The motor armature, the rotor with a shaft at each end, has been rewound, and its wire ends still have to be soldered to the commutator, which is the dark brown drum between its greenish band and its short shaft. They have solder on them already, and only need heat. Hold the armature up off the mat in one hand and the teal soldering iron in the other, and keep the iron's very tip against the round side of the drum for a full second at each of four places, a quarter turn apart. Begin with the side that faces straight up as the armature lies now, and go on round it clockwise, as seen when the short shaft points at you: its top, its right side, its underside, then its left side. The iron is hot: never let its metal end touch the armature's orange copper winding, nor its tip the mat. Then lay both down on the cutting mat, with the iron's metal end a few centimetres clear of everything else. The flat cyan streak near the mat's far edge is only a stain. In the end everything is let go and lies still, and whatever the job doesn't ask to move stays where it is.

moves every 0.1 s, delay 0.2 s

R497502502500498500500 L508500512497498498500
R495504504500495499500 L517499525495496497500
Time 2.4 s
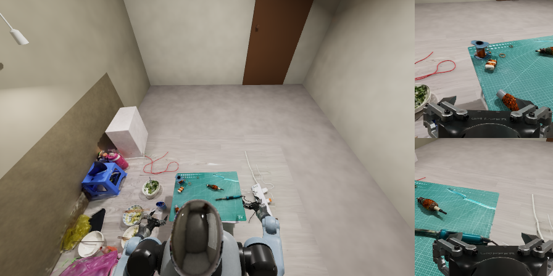C548 R572810368476559577596501529104e572755221 L409809339523558578596501472104e403731198

R496504504500496499500 L519493527497498497500
R496504504499495499493 L520494526497498496493
R494504503499492499493 L522498527494496496493
R496504505499491499494 L528495532494496495494
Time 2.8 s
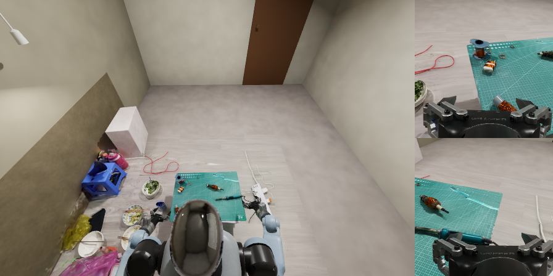C548 R569812369472559575594500535103e576755224 L415810346521564574597495477103e403738204

R498504503499495500500 L521493523497497496500e495517522
R498503503500495499500 L520495522497497497500e494515522
R495504502500492499500e518495511 L524501521494496497500
R496505504499491499500e521495514 L531496529494496496500
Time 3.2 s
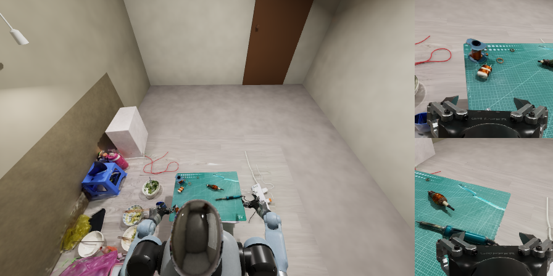C548 R568813371466560572590500543097e581755227 L422809355520568570598489483097e402745213

R498504503499494499500 L522497520496498497500e459496535
R497503503499494499493 L521499517496499499493
R495504502499492499493 L528503518494496497493
R496504504500492499495 L532500524494496497495e480508553
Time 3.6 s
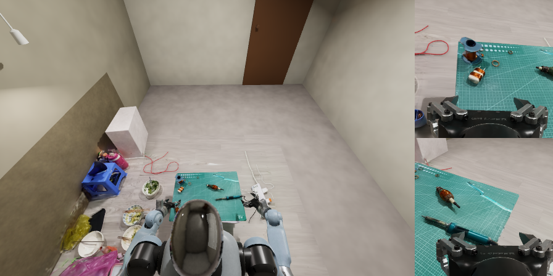C548 R566814372459562567585499553096e587753232 L432810363519574565598482492096e391748229

R498504502500495499500 L522500516496498498500e485503539
R498504502499494499500 L521500516496498499500
R496504503499492499500 L526504517493495497500
R497504505499492499500 L535501522494495496500e514518546
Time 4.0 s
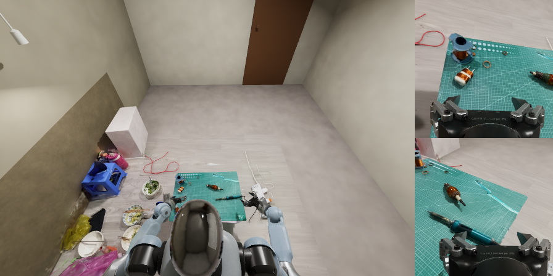C548 R565815373454562563580498560091e591753236 L441810369518578560598479498091e387750244

R497504502499494499500 L522500517496497498500e504508534
R498504503500494499492 L524502515496497498493
R496505503500492499492 L527504516494494498493
R497505503499492499494 L537504518493494496495e526515540
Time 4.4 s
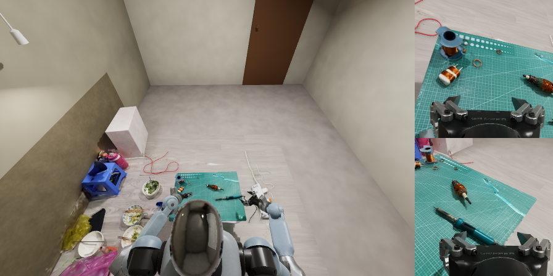C548 R563816374448563558573498568090e595752242 L451811376517582555597476507091e392756258

R498503503499495499500 L524502513496496497500e505501533
R497504503499494499500 L520502514496496499500
R495505502499491499500 L527506513493494498500
R497505504500491499500 L534504516493494497500e524505539
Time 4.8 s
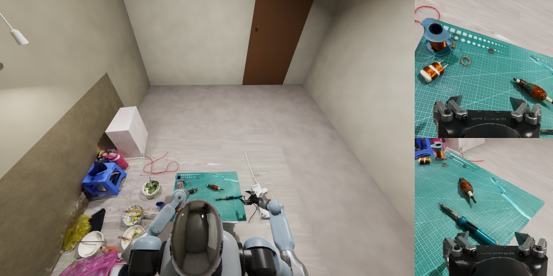C548 R561818375443564551565498576084e598751248 L463813381515586548595474518085e402761272

R497505504499490499492 L532505515492492497493e520499541
R495507504498489498492 L530505516492491498493
R498504505500492498494 L526504511494494498494
R496505504500491499495 L525506510493493498495e518495531
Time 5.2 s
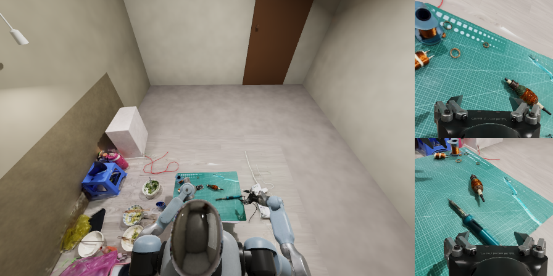C548 R559820376437566541553498585078e600750257 L476815387514591540591472532080e412762285

R494508502498488499500 L527508511490489498500e520491537
R494507506498487498494 L530506513491488498494
R495507506499487498495 L527506511491488498495
R495508505499487498493 L523508508491487499493e523489529
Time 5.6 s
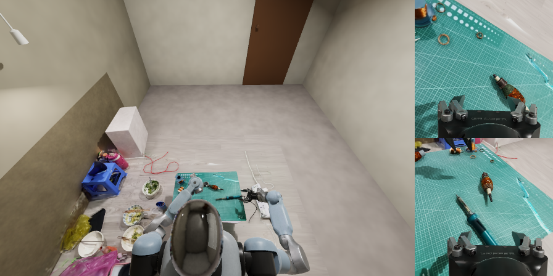C548 R556822377432568529539499592072e601750267 L487817390512594531584474547075e422761298

R493508504499487498495 L521506509492486499495e518486531
R492507504499487499493 L517506509494486501494
R493507504498487499495e498490535 L518507506494486500500
R495507503498487498493e499488536 L516507504495485500494e516489519
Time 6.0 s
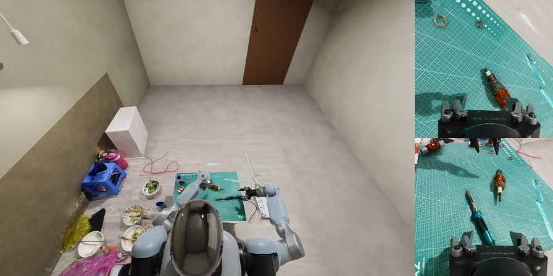C548 R554825378430570517522499597066e600749279 L495819393509597523574478564069e432758307

R498507502499487498500 L512507505496484500495e510487520
R497507502499487498500 L510506507499485501500
R494507501498487498500 L512506505500485501500
R495505501498487499500e491486535 L511506503501485501500
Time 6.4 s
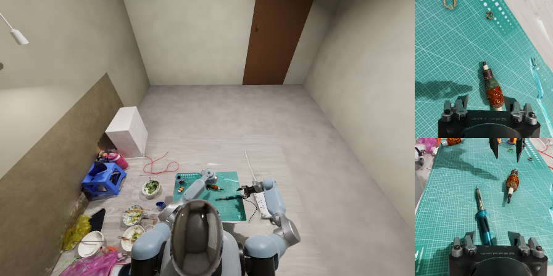C548 R552827379430571502503500600059e598745292 L501822395504598518558483580063e439754313

R497504501499488499500e493484532 L509506503502487500500e501492510
R502505500499492498500 L504504503502492500500
R499504500499494499500 L500504503503493501500
R497504499499494499500 L502505503504490501500e498496504
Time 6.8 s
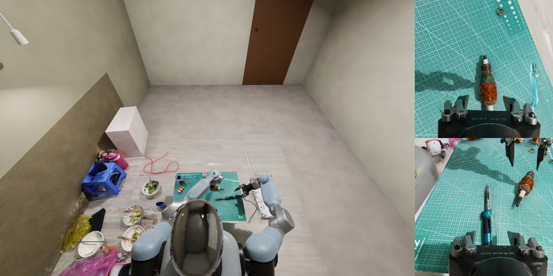C548 R550829380432572489485502599059e594741305 L506824396501598520541481589063e443752316

R497502500499495499500e497490514 L505505500503492501500e496495507
R498502500499497499500e501489512 L501504503503496501500
R501505499500497498500 L498505504503497501500
R501504499 L499505501
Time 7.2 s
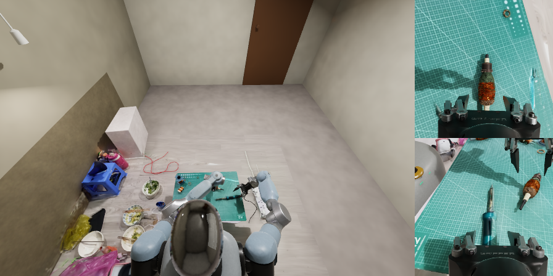C548 R548830379434573482478503597059e591739310 L507825397498597525530477592063e443751317

L500503499e498498503
Le497497504
L498499502
L499500501
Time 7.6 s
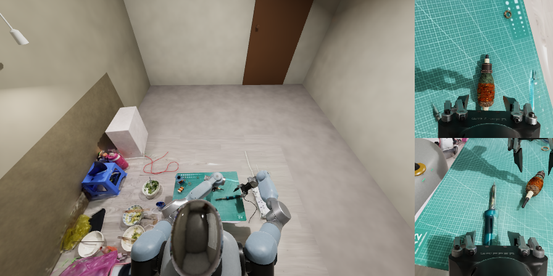C548 R549831379434573481476503597059e591738312 L507827397497597526529476593063e443751317

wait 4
R496503499 L499505501
R492507498 L499511503
R491509496 L498514502
R492510495 L500513501
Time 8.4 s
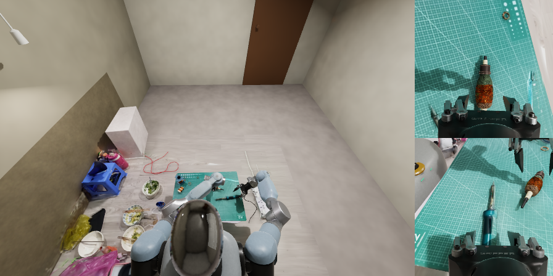C548 R547832379434573482476503597059e591738312 L506828398496596527529475592063e443750318

R494509496e503496502 L501511501e499495505
R494509496499501499500e503495503 L500510502e500495506
R500508496 L497508504
R498506498 L497508502
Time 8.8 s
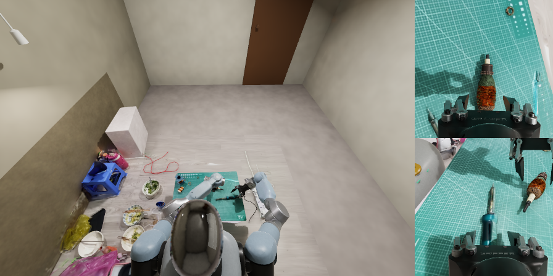C548 R543835378434573482477503597059e590738312 L507833398497596526529476593063e443750318

R498504498 L500505501
R497505497 L502504501
R497506497 L502505502
R496506497e500496504 L501506502
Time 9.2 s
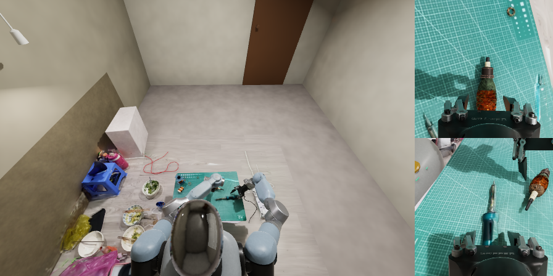C548 R543837378435574482477503597059e590738313 L506835399496596526528476593063e443749319

R497506497e501495504 L500506502
R502504498500499499460 L500503501500499500460
R503502500500500500460 L500501500500499500460
R501500500500500500460 L502500500500500500460
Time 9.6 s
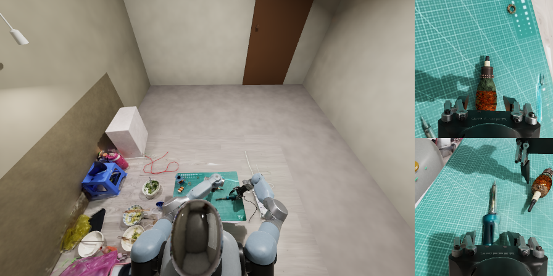C548 R541839377435574481476504597048e589737314 L506838400496596526528476593052e443747321

R500500500500500500471 L502500500499500500464
R500500500500500500472 L502500500499500499464
R500500500500500500472 L501500500500501500464
R500500500500500500472
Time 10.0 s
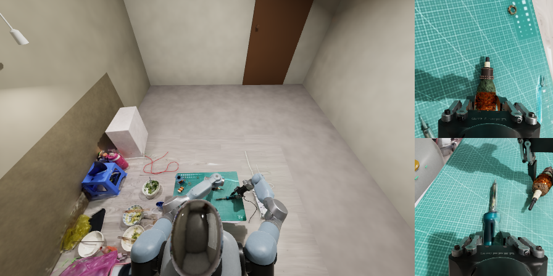C548 R541839377435574482476503597029e589737314 L506838400496597525527477593037e443747322

hold
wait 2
R500494500 L501494501
R500487500 L500487502
R500484499 L497481506502503501490
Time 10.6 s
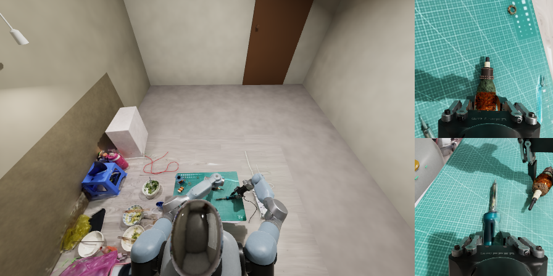C548 R541839377435574481476504597029e590737313 L506838400496597525528477593037e442746322

R499484499501501500490 L496478511504507502490
R498485499501502500490 L495479513505513505490
R497485500502503501490e519490491 L494479513507516507490
R497485501502504501490e518489492 L493478515508517508490
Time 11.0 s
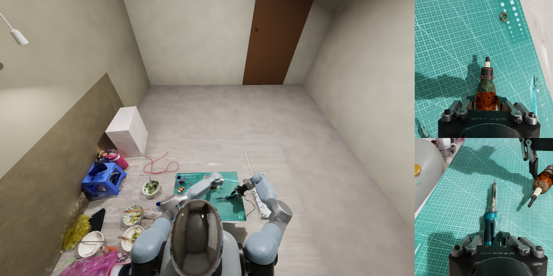C548 R541833377435574483478503598029e596735310 L503832402495596528538476589037e438744324

R500488499500504500490 L492479514507517509490
R498488500500505501490 L492480515507517510490
R498489500500506501490 L492480516507517510490e486481514
R499489501499507501490 L492481516507516510490e487480514
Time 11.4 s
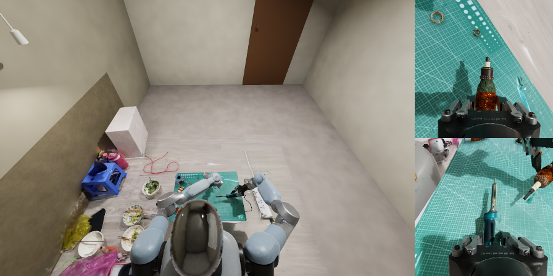C548 R541829377434574488484502599029e601732307 L500826407491592538559474577037e434741327

R498490502499508502490 L491481518508516511490
R498491503499509502490 L493482516508516511490
R500493502498509501490 L494484514507516512490
R499493503497509501490 L494484515507515512490
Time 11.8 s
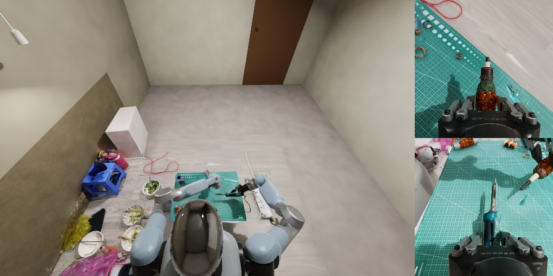C548 R540825378431572495497504600029e606731302 L495819413487586550580479556037e429734332

R499492504497510501490 L495484515508515512490
R500493505497510501490 L495486514508514512490
R500494504497510501490 L497487512507514512490
R499495505497511501490 L498488512507514513490
